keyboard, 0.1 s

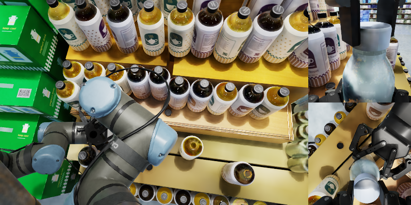R -119 646 129, 0 100 0, -60 0 80, 40. L -112 733 131, 96 28 3, 4 0 -100, 61. Camera 966, -7 95 32, 100 7 0

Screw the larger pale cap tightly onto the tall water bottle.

R> f1 x39 L> x39
